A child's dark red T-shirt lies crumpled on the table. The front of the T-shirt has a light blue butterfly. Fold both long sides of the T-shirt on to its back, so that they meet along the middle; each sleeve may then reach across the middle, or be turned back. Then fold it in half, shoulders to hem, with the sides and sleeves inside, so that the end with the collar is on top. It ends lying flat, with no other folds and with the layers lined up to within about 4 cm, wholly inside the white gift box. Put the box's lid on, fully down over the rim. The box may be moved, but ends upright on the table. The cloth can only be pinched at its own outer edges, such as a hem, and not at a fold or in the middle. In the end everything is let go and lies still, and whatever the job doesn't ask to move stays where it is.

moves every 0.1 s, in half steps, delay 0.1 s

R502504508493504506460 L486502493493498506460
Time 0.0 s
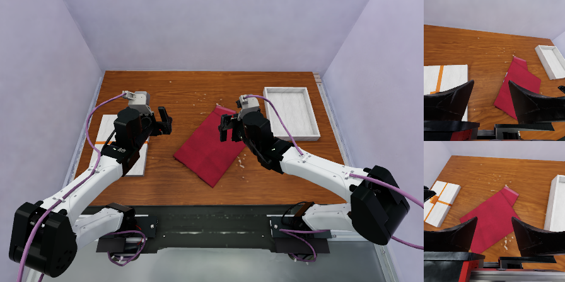C560 R517668364463538585593515533087 L454667369521531593597479485086

R504508516486508509460 L472506484484494512460
R504512528475516518460 L451508472473492518465
R506508542469522526482 L431496469469486526493
R503498551464526533487 L416484466466484530500
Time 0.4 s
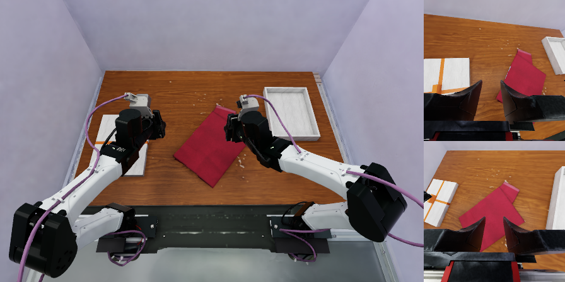C560 R518673366467546582594521527035 L450672366516544588598484490041

R503496551463526537500 L412490459463484533500
R503500547461528538500 L411504451456486531500
R502506545461528538500 L407512443449488528500
R501506541461530536500 L406514442446490525500
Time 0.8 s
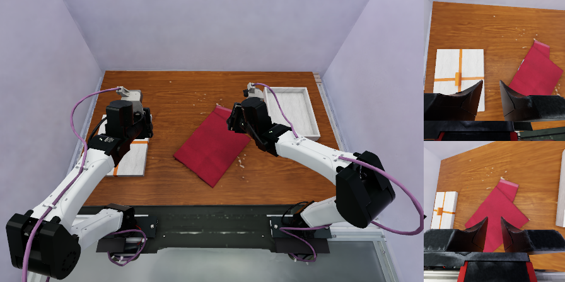C560 R520675373470555578592538508032 L438670361504560580600496499041

R501504541463532535500 L408516441444492523500
R503502540463534535500 L414520438441496520500
R504502542463536535500 L417518435440498516500
R506502542463536533500 L419514435441500510500
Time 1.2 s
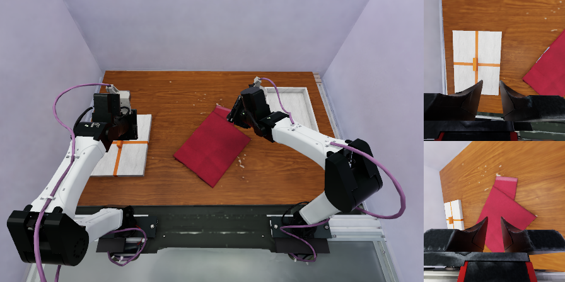C560 R520677379473564572587549489032 L425673355492577564600506505041

R508504541463536533500 L419512433439502504500
R507506539464538531500 L421510432440504499500
R507506539464538531500 L425510431441504495500
R507506539464540529500 L428510430442506489500
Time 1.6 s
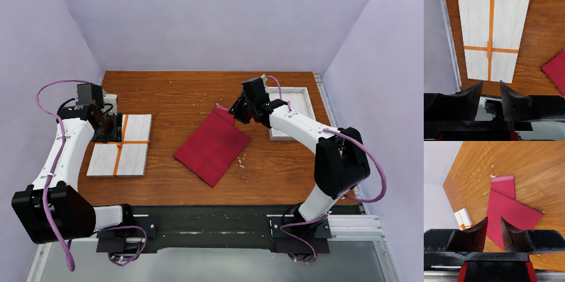C560 R521680385476573564574556463032 L410676347487592536599511507041

R509504539466542528500 L430506430443506482500
R508500527474532520500 L455500447460508485500
R507500523474534520500 L457500446459508483500
R508502527474534520500 L456498442458508479500
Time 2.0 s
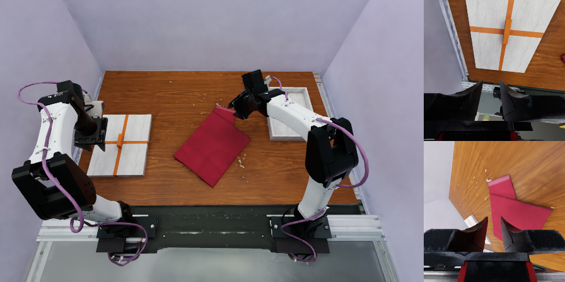C560 R522682390478579557562556446032 L400678340492598516599507507041

R506496525479528517500 L463494455467506481500
R511502530477532518500 L475494465476504487500
R513504528472536519500 L504490472488506491500
R512504536470542523500 L512484483492508494500
